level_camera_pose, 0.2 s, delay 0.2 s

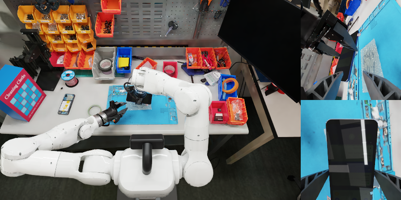R -52 986 638, -10 97 24, 12 -22 97, 75. L -144 978 571, 69 32 65, 5 87 -48, 33. Camera 1087, 1 85 53, 100 -1 0
R487746410490597524512478597075 L464745393569532565505587452033

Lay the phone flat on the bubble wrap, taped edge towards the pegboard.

R481747409487593535486464592033 L451746391561552560510570429033
